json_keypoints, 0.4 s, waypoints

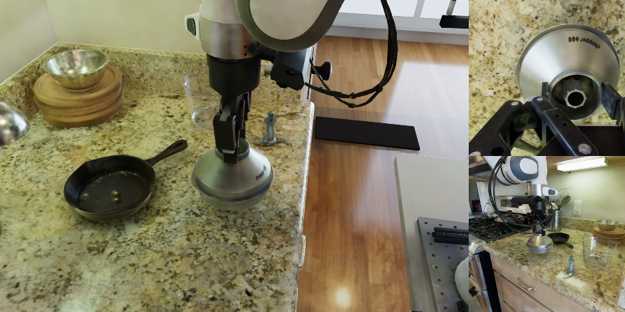R 440 -50 124, -1 0 -100, 0 100 0, 57. Camera 315 467 517, 19 -77 -61, -97 -24 0
{"arm": {"points": [440.8, -49.4, 243.9, 439.5, -88.2, 124.1, 439.7, -11.5, 123.8]}}

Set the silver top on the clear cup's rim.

{"arm": {"points": [521.2, -163.4, 324.6, 521.0, -180.9, 204.5, 521.1, -144.2, 204.7]}}
